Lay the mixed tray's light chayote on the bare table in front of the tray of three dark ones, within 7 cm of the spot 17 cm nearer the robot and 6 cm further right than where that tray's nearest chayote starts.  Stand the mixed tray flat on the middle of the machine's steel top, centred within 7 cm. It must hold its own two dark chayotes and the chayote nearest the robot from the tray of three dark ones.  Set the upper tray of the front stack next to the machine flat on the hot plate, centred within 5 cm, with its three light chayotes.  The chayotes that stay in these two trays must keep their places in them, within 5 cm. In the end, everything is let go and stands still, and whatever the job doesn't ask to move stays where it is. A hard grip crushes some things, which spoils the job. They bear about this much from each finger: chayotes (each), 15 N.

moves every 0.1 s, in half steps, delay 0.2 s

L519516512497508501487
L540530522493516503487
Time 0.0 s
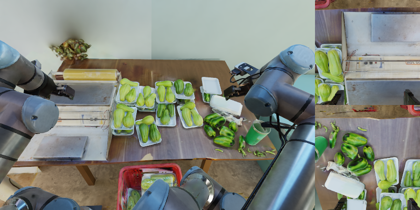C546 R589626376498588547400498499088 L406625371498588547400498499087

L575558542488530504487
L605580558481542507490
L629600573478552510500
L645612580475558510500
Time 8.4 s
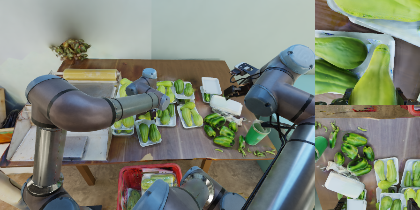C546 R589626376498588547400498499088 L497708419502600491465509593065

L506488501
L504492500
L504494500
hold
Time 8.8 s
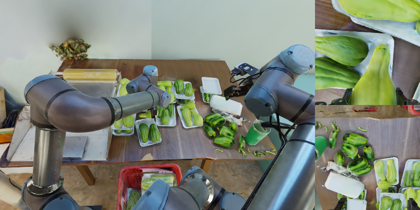C546 R589626376498588547400498499088 L498706420502600491465509593065

hold
hold
hold
hold
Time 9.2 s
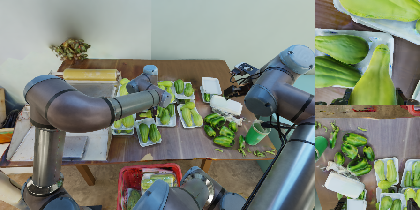C546 R589626376498588547400498499088 L498705419503600491465509593065

L517488484
L533474469
L570466435
L601464405
L631478379
L650490360
L662502348
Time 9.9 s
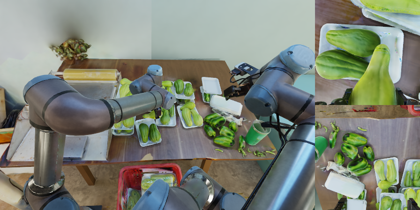C546 R589626376498588547400498499088 L510701410503600492465509593065

L669510344
L656534354
L643556367
L602588403
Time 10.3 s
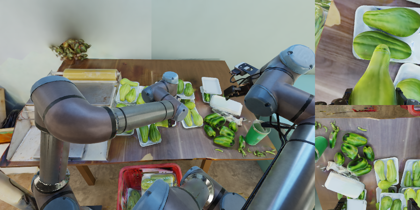C546 R589626376498588547400498499088 L530702392503600492465509593065

L566614435
L535610463
L517598480
L506580490
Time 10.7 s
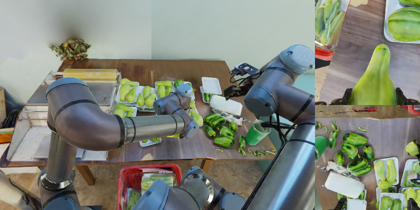C546 R589626376498588547400498499088 L540711383503600492465509593065

L501566494
L498546496
L497532498
L497520498
